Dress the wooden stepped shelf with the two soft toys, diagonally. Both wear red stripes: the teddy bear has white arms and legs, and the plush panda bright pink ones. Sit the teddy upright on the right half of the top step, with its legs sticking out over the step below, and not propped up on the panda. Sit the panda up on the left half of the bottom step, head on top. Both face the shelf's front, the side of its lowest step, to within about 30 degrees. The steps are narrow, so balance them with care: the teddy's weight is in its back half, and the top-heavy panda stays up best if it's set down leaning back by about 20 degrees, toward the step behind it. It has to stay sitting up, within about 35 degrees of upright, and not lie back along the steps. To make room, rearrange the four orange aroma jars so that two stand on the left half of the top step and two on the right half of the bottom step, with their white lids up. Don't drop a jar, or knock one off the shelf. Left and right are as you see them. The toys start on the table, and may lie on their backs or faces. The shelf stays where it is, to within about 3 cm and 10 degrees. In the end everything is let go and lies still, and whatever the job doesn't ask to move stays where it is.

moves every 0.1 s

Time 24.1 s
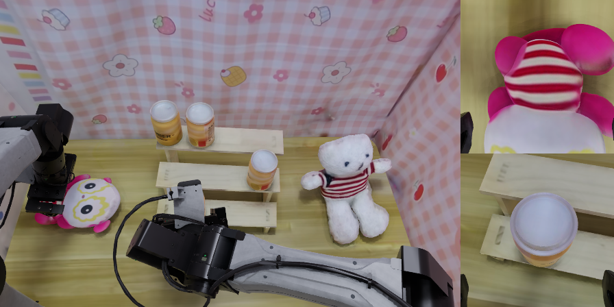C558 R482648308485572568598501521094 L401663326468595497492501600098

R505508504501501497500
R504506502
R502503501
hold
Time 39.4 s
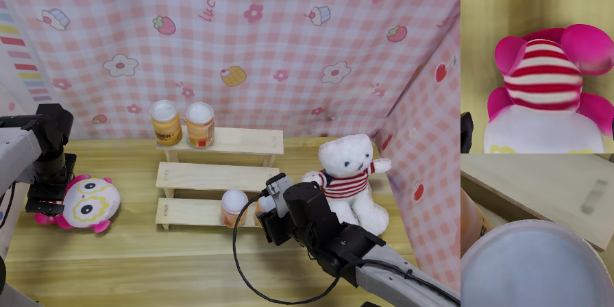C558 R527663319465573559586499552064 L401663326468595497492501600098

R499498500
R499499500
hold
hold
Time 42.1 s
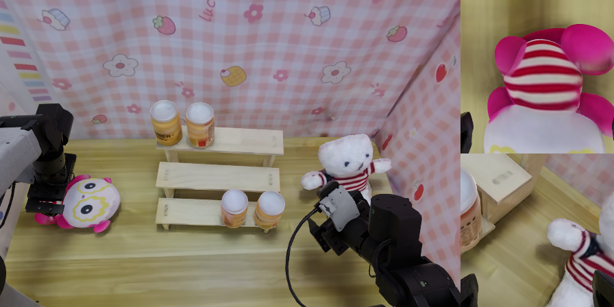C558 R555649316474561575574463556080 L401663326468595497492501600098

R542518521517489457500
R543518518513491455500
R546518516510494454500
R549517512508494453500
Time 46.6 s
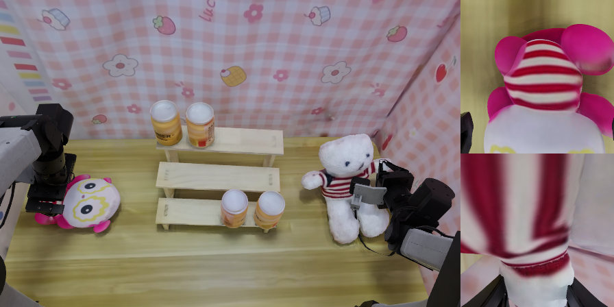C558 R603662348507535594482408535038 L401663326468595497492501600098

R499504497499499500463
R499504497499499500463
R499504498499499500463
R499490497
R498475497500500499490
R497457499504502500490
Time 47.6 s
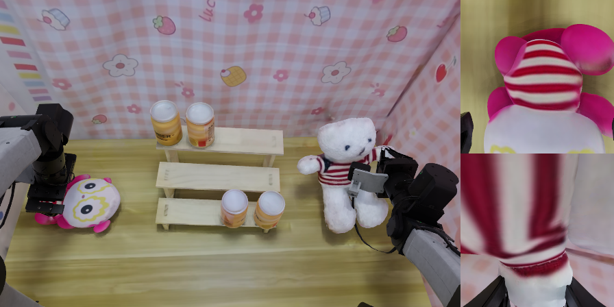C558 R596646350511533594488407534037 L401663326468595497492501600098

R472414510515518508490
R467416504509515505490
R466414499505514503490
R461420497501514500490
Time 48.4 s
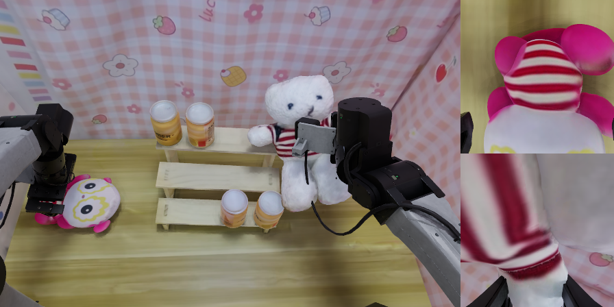C558 R561615349530542585484414548034 L401663326468595497492501600098

R467473499510519501490
R476486504511515506490
R480495508511510509490
R486497507509505510490
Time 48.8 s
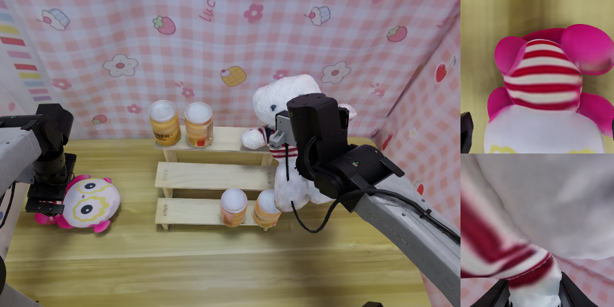C558 R556613350545536582485413547031 L401663326468595497492501600098

R487496506508501511490
R488494504507499510490
R489493503507499510490
R489493503507499510490
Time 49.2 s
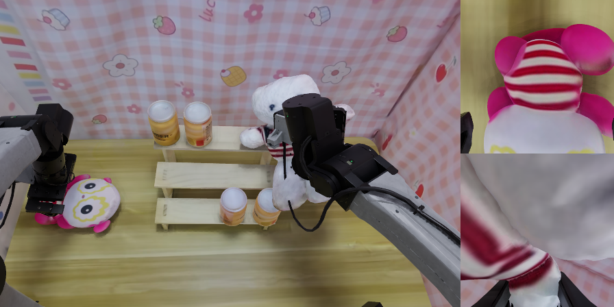C558 R555613350545536582486412546031 L401663326468595497492501600098

R489493503507499510490
R491494502506499509490
R494496501503499507490
R496497500502499504490
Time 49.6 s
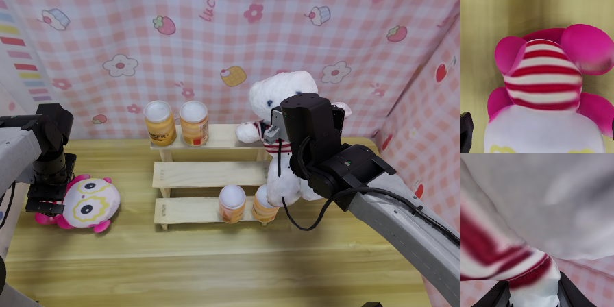C558 R553613351544535583492410542030 L401663326468595497492501600098

R497497500501499503490
R497497500
R497497500
R498497500
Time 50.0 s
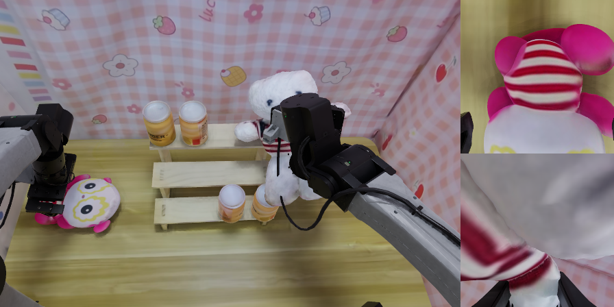C558 R553613351543535583494409541030 L401663326468595497492501600098

R498497500
R498497500
R499497500
R500497500
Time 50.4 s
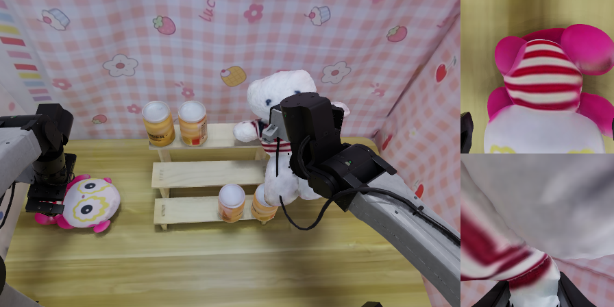C558 R552612351542535584494409541030 L401663326468595497492501600098

R501498500
R501498500
R501498500
R502498500
R502499500
R502499500
R502499500
R502499500
R500490502503501505490
R499481504505501510490
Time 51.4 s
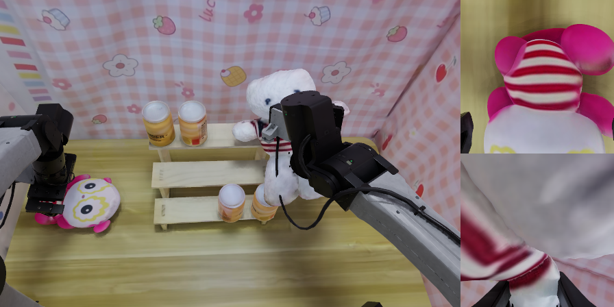C558 R551610351539536585496408540030 L401663326468595497492501600098

R497479505506501514490
R500487503503503512490
R501499506500505510490
R501503511501506510490
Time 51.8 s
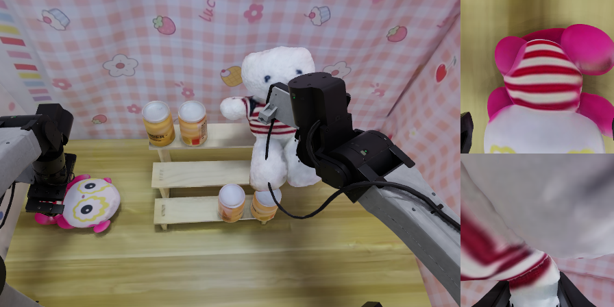C558 R547603353531537588513407534030 L401663326468595497492501600098

R498509517501507509490
R497513520501507508490
R499520519500508505490
R501524517499508503490
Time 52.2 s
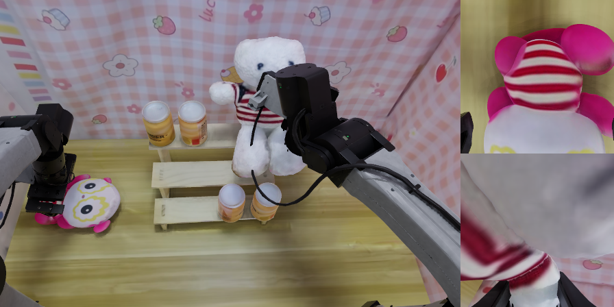C558 R542606359529539588525409532030 L401663326468595497492501600098

R506519510499507500490
R509511506499506498490
R511506502499505497490
R512505501499505496490
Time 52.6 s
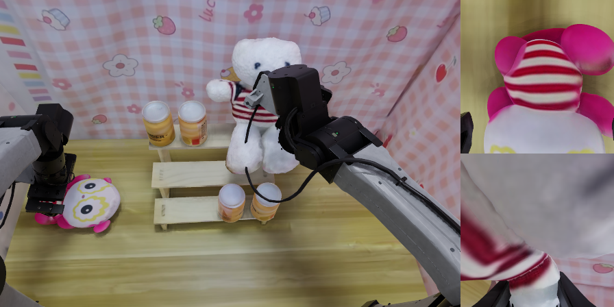C558 R541608361529540587529410532030 L401663326468595497492501600098

R512506501499505495490
R512505501498505495490
R511506501498504495490
R509505500499503495490
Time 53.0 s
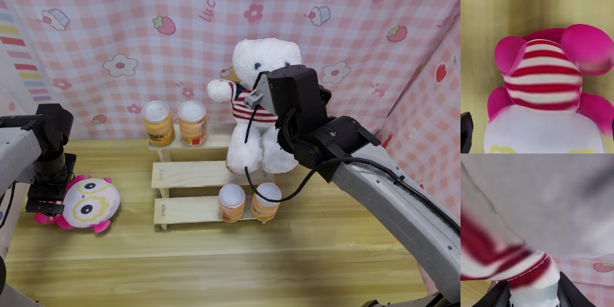C558 R542609361530540587528409532030 L401663326468595497492501600098

R508503499499503496490
R507503499499502497490
R505504499
R502504499
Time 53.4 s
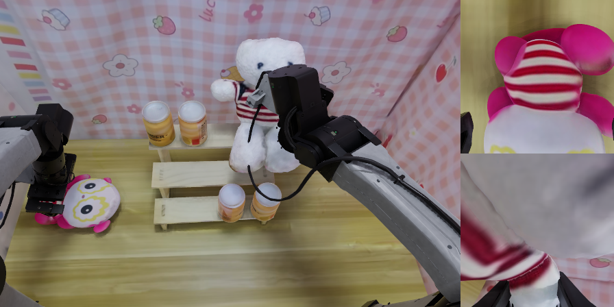C558 R543608361533539586527409531030 L401663326468595497492501600098

R501505499
R500504499
R500503499
hold
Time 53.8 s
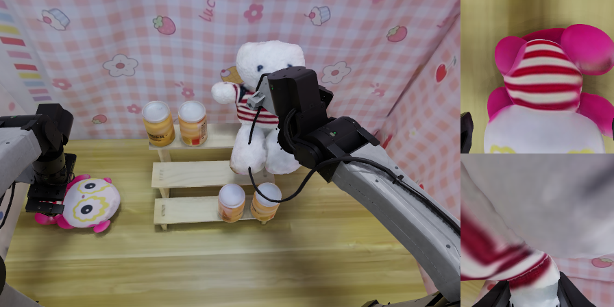C558 R544610361533539586526409532030 L401663326468595497492501600098

hold
hold
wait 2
R495511500499501498490
R490524501497503495490
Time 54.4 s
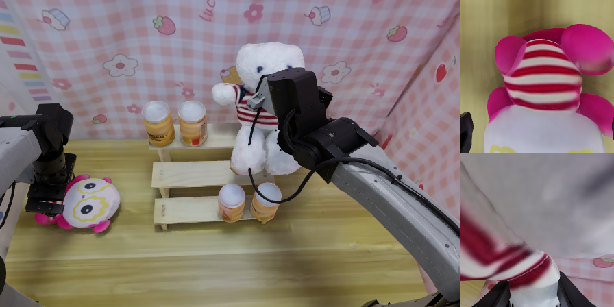C558 R544611361534539585525409532030 L401663326468595497492501600098

R489529502496504495490
R487531504497503496490
R489520506499502499490
R491507508502501502490
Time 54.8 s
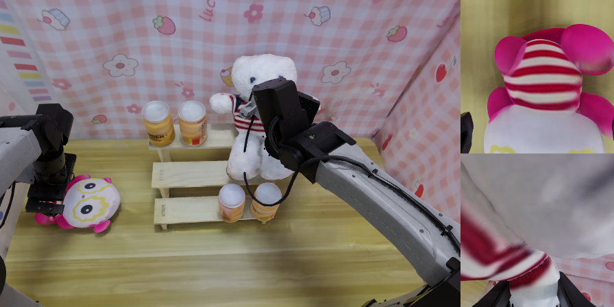C558 R542618362538540583522409534030 L401663326468595497492501600098

R492503506
R493503505
R494503503
R494503503
R494503503
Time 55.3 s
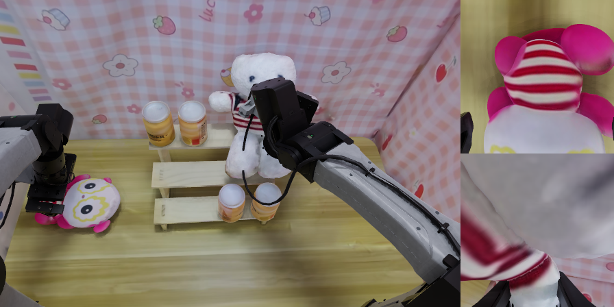C558 R541618363538540584523408533030 L401663326468595497492501600098

R494503503
R494503502
R495502502
R495502502
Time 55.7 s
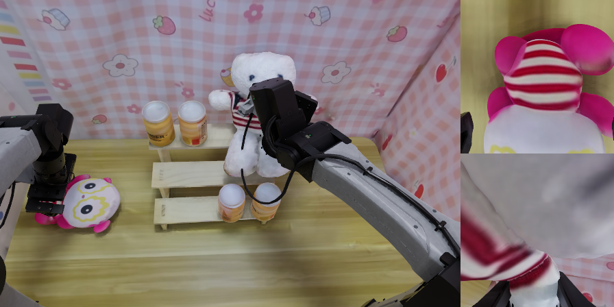C558 R541619363539539583524408532030 L401663326468595497492501600098

R495502501
R496502500
R496502500
R497502500
R497502500
R498501500
R498501500
R498501500
R498501500
R498501500
R498501500
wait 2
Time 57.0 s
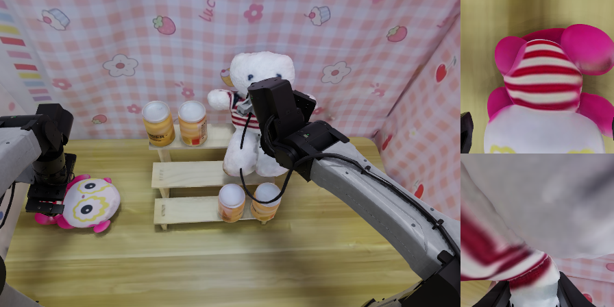C558 R541619363539539584524408532030 L401663326468595497492501600098

hold
hold
hold
R500501500500500500540
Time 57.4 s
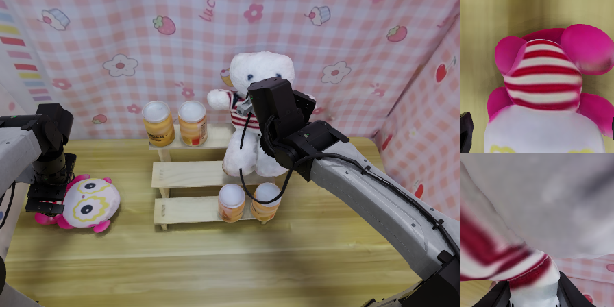C558 R540619364538539584524408532034 L401663326468595497492501600098

R500501500500500500540
R500501500500500500533
R505498499500502499505
R508495499501503498500
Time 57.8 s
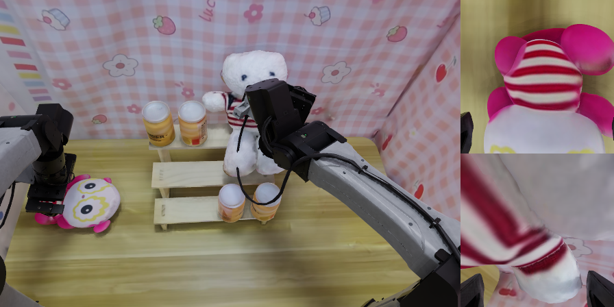C558 R538620364535542584524409535072 L401663326468595497492501600098

R507494499502503499500
R507494500502503499500
R507494500502503499500
R507488491503503499500 L498507500501500493500
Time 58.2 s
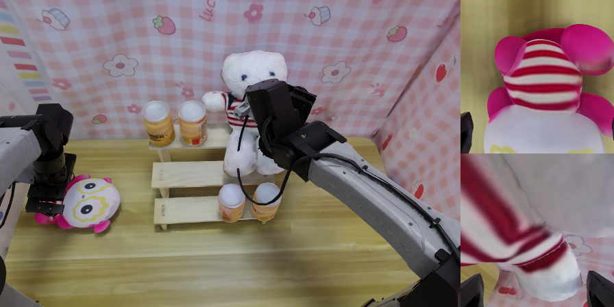C558 R539620363536541584524409535072 L401663326469595497492500600098

R505482482503502500500 L496513501501500486500
R503480476503502501500 L494521499500501483500
R500478473503501502500 L497529496499503483500
R498477471504501502500 L501536494497504487500
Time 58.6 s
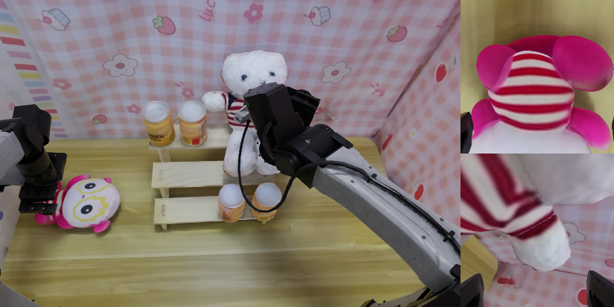C558 R539617357538541583522409535072 L397668328481598501489497599098

R497477471504501503500 L503539492496504491500
R495482474504501502500 L503534492496503495500
R495487478503501502500 L500529491496502498500
R498489485503502502500 L500519492496502499500
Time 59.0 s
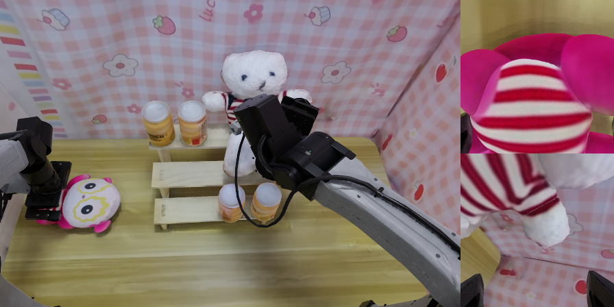C558 R537616350538542583521409536072 L396676327484599501491498600098

R500489491504502503500 L500513492496501499500
R502487495504501503500 L501509493497501499500
R502488496504501502500 L501508493497501499500
R502489496503500502500 L501508493497501499500
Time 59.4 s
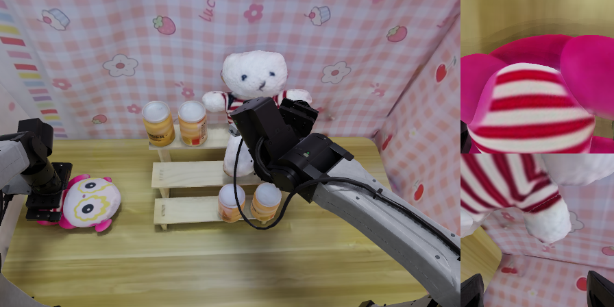C558 R537616349539541583522409535072 L396677327484599500492498600098

R502489496503500502500 L501508493497501499500
R501490497503500502500 L501507494
R500493498 L501505495
R500497500 L501504496
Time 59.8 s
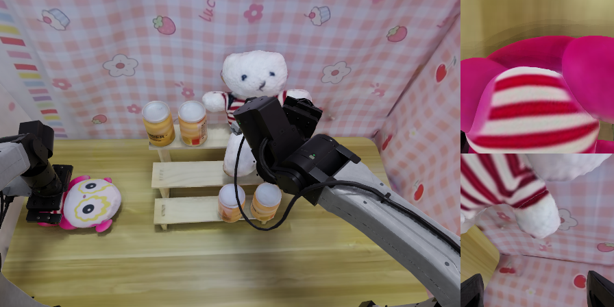C558 R537613348538540584523408533072 L396679326485599499492499600098

L501503497
L501502498
L501501499
hold
L501501500500500499460
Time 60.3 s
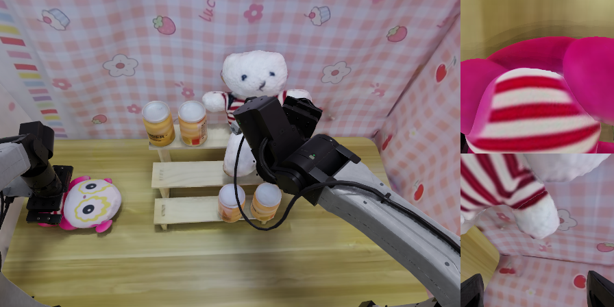C558 R537613348538539584524408532072 L396679326485599499492500600089

L500501500500500499460
L502501500500500499460
L502501501500500499460
L502501501500500499460
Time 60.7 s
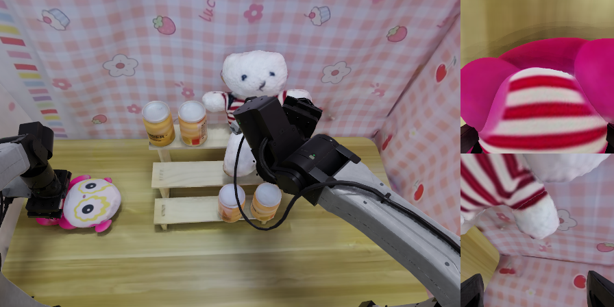C558 R537613348538539584524408532072 L396679325485599498492501600070

L502501501500500499460
R494506491499497506522 L501482504502500500490
R487511483498495512522 L499462508505500501490
R476514469499492523510 L508453508508501500490
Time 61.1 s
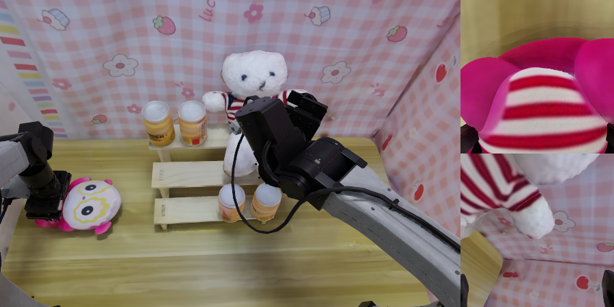C558 R535611345532540586530410531094 L397677323487599494492505600070

R468520460499491531500 L517446513513502500490
R461527453498490538500 L533449506520506494490
R458532451498491542500 L548456498524511487490
R457536450497492544500 L562466484527514478490
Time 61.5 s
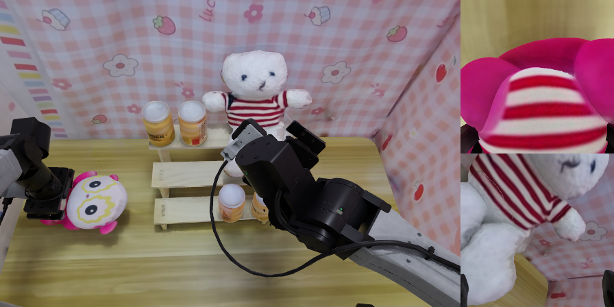C558 R524613330505544590559426533094 L407667321495599509499491600070

R458540449495493544500 L571474478527516472490
R459543447493494544500 L576477477527517468490
R459544446491494543500 L579477478527518465490
R460544446489494542500 L572478479525517467490
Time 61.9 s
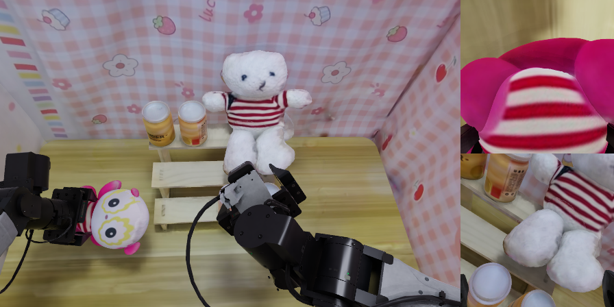C558 R509621312474540588582462542094 L428664312527590533507464593070

R461544447487495541500 L566478480522517469490
R461548447485495539500 L550481485516513475490
R461551447483496536500 L538485489511510480490
R463548449482497535500 L524487494507506487490
